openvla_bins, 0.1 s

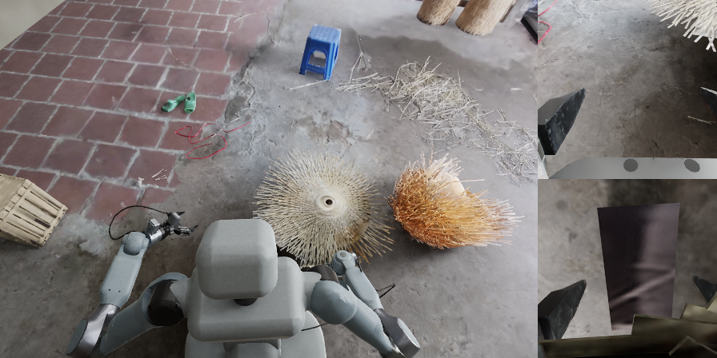R 311 511 1434, -1 52 85, -31 -81 50, 100. L -376 192 1356, 55 -23 80, 74 57 -35, 101. Camera 1554, 1 -52 -85

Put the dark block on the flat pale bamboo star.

128 131 133 128 128 128 255 128 128 128 128 128 128 255
